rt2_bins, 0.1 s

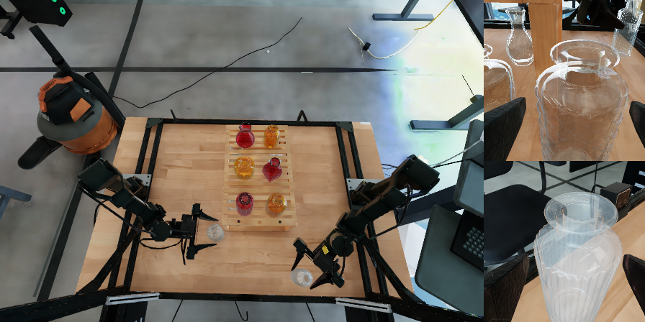R -294 -186 85, -69 63 -37, 67 74 0, 74. L -157 124 87, -1 -97 -22, -100 1 0, 78. Camera -255 21 927, 42 1 -91, 2 -100 0

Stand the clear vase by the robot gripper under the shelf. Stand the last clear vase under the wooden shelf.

0 128 128 127 128 128 128 128 128 128 127 128 128 128 122
